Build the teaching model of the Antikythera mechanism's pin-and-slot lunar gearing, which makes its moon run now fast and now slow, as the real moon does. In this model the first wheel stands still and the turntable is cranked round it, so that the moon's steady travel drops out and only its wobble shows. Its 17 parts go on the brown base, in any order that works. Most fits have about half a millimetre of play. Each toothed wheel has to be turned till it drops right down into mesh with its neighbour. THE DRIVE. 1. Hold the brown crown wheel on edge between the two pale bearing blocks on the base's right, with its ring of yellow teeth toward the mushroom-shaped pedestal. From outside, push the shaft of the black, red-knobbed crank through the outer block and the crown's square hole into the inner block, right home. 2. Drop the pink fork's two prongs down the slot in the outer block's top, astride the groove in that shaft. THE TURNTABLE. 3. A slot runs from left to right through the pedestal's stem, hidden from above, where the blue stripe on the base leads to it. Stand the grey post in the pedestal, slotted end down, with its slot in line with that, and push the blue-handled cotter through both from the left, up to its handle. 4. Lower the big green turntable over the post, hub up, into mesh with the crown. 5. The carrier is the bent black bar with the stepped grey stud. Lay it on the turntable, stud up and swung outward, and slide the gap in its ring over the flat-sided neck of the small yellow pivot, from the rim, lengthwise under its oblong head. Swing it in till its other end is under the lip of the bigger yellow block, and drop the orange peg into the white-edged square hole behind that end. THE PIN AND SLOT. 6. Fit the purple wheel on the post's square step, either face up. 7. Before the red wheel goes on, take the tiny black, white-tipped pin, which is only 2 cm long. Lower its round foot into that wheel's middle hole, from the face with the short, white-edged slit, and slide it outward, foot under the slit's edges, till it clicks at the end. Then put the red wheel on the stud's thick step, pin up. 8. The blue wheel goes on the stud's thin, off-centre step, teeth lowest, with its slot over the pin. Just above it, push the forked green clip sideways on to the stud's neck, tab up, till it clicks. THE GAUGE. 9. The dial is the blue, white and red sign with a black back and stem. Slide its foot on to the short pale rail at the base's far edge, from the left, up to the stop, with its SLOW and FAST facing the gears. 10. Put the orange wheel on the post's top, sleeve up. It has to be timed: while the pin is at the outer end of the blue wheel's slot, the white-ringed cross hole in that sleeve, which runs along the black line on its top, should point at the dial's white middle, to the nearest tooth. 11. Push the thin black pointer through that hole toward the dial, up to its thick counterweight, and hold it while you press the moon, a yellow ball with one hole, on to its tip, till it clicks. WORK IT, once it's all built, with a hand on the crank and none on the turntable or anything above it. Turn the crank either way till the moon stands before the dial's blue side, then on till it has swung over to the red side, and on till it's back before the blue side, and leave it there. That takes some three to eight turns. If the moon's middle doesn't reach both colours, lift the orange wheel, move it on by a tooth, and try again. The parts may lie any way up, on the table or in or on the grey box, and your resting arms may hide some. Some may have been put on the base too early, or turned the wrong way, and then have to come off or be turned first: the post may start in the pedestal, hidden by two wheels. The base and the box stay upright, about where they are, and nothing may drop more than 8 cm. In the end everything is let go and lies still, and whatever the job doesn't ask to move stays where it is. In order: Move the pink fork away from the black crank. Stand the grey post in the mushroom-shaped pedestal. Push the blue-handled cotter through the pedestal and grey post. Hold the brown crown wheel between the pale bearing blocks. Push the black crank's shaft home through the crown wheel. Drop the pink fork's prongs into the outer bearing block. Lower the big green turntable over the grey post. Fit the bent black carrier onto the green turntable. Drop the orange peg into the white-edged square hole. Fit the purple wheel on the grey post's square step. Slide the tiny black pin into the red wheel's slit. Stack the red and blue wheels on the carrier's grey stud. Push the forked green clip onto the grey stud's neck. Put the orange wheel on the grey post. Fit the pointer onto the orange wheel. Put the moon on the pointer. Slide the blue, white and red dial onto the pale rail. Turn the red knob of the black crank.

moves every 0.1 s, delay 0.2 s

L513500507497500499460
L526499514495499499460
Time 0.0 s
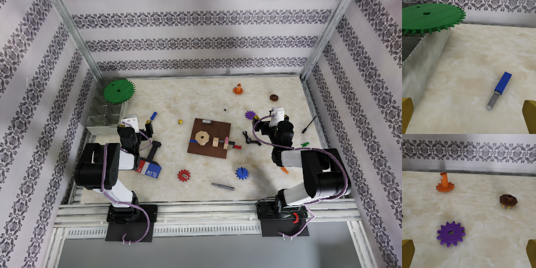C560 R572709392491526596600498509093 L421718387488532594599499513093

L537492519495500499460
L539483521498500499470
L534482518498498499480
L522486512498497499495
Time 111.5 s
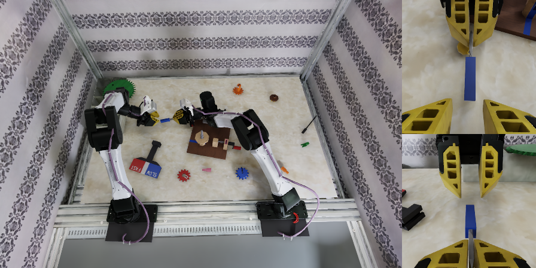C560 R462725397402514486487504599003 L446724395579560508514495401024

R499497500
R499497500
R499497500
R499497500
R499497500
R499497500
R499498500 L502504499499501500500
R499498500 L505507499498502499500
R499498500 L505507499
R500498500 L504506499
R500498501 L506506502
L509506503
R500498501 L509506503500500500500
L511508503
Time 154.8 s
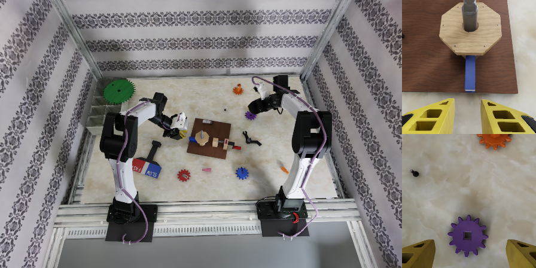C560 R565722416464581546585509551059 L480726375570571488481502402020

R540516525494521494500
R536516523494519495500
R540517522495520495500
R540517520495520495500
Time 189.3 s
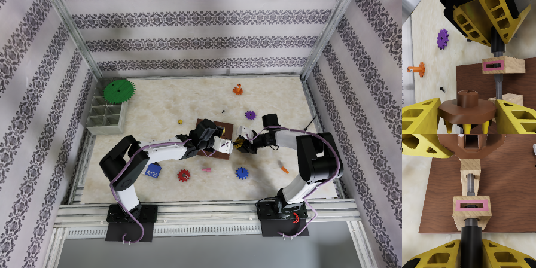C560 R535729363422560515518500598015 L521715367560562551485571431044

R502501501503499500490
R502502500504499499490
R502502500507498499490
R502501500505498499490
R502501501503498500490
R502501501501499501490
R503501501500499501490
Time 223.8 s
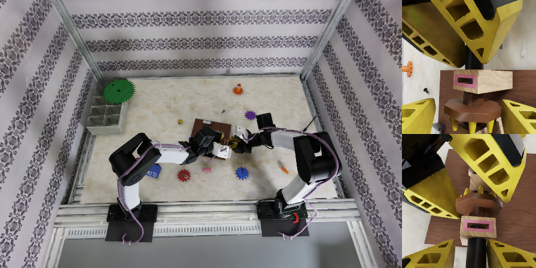C560 R528725362416554510511499599026 L521725366561560551487572431054

R535501505497510490500 L482490485498500503500
R530506507498509488500 L486497488497500504500
R524512505497508488500 L487513488494500507500
R524514505497508488500 L486524487492500509500
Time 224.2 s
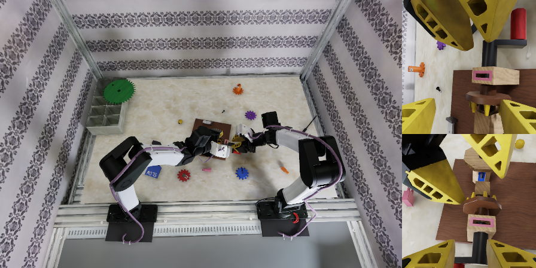C560 R531720360414551508510500599025 L520716365565554554492575435054

R524514506497509488500 L486525486492500510500
R524514507498509488500 L486525486492501510500
R521513508499508488500 L486525486492501509500
R517513507500507488500 L487523487493501509500
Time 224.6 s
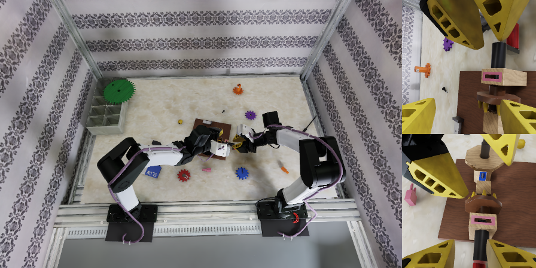C560 R533721360415552509512503599025 L519717365564555554491575434054

R513512506500505489500 L490518490494500508500
R511511506500504490500 L493512493495500506500
R509510505500503492500 L495508494497500504500
R506508504501503494500 L498504496498500503500
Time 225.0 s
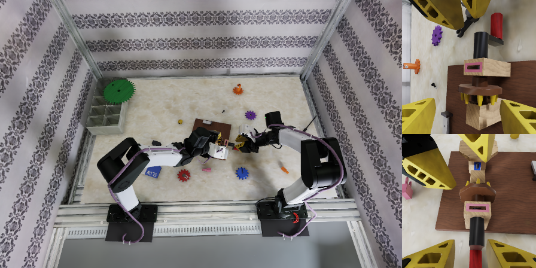C560 R535722361418556511515503599025 L517721363561560551487572431054

R504506502500502496500 L499502497
R502504501
R501502499
L502498501
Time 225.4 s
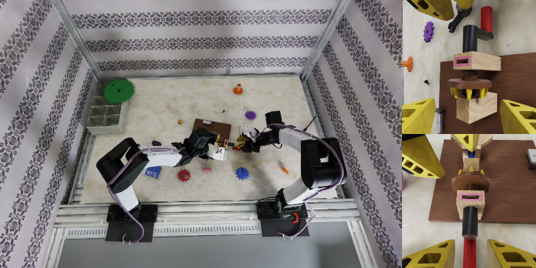C560 R537724362421560513517501598025 L516722362559563550486570430054

L502498501
L502498501
L502498501
L502498501
L502498500
L502498501
L502498501
L502498501
L497497492492501498464
L492496484485502497464
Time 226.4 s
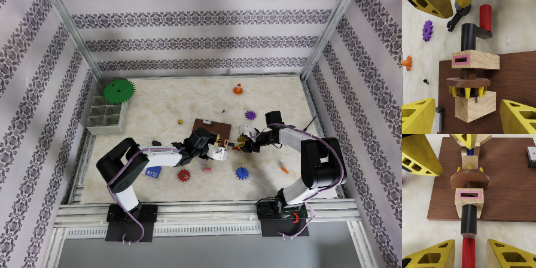C560 R537724362422561513518501598025 L515723362559563550486570430054

L484491477478502496482
L479487474474501495500
L473493473471500495500
L473500469468500496500
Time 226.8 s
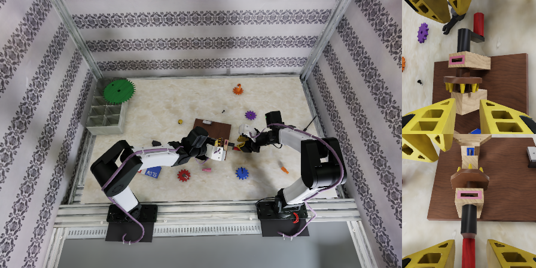C560 R537724362422561513518501598025 L511718357562567540488559420018

L474511465467500496500
L474519462466500496500
L475527460467500496500
L475532461468499496500
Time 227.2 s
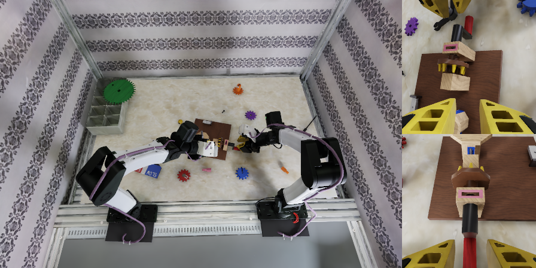C560 R537724362422561513518501598025 L505717351566571525494539408018

L481528466474500497500
L484522471478500497500
L487517475481500497500
L487517478483499497500
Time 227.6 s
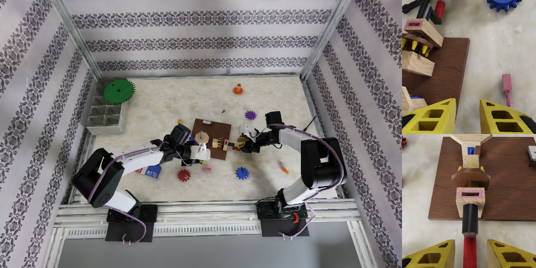C560 R537724362421561513518502598025 L500723344568573513496521402018

L488515479485499498500
L490513481487500498500
L491510484488500498500
L491510486489500498500
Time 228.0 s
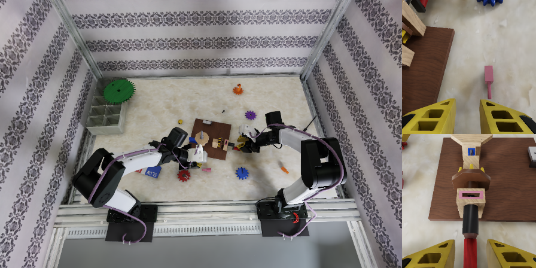C560 R537724362421560513518502598025 L497727340568573507498511401018

L490511485489499498500
L490512484489500499500
L492510486491500499500
L494507489492500498500
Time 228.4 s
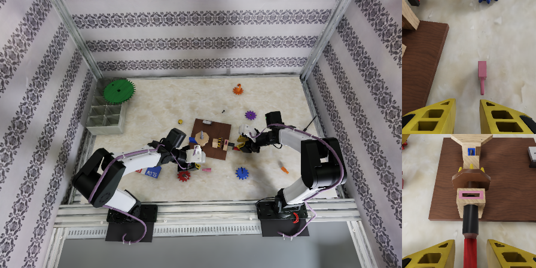C560 R537724362421560513518502598025 L496728339568573504499506400018

L495507489493500499500
L495506490493500499500
L495505491494501499500
L495505491494501499500
